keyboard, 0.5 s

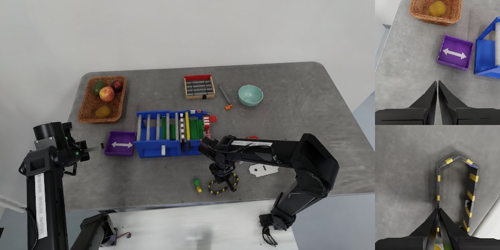R 110 834 314, 0 100 0, 43 0 -90, 2. L -355 638 339, -12 82 56, 97 -2 23, 0. Camera 865, -1 82 57, 100 1 0

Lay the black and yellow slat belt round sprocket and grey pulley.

R> d6 r76 w55 e3 x2
